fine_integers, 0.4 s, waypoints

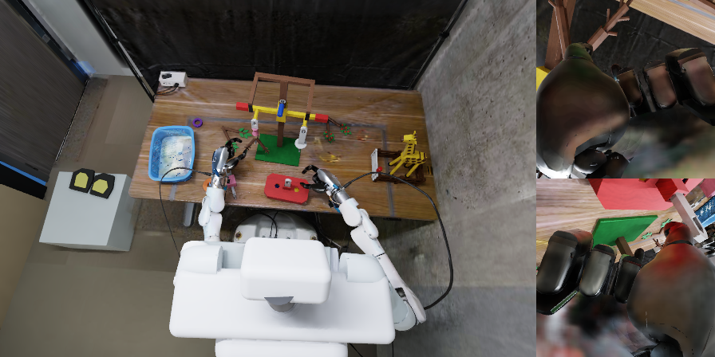R 402 -98 126, 14 79 -60, -98 17 0, 41, tips -31 -135 240, -28 -186 241, -7 -144 142, 13 -145 137, 32 -150 128. L 527 179 159, 62 -73 -28, 78 56 27, 35, tips -34 147 232, -35 192 233, -12 152 144, 5 158 133, 24 163 123. Camera -47 28 1254, 36 2 -93, 6 -100 0
40153,-9815,12559,-14920,17795,7494,4107,-3053,-13524,24047,-2811,-18604,24146,-736,-14394,14181,1267,-14537,13700,3201,-15008,12833,52661,17855,15884,10203,15702,-4072,3508,-3428,14686,23240,-3537,19184,23348,-1223,15237,14405,537,15827,13291,2391,16259,12320

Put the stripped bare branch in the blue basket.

46027,-14005,15804,-12698,15633,9075,4420,-3047,-13539,24044,-2805,-18585,24143,-736,-14394,14180,1267,-14537,13700,3201,-15008,12833,52647,17871,15896,10206,15698,-4065,3464,-3428,14685,23240,-3537,19185,23348,-1223,15238,14403,538,15826,13292,2390,16262,12317
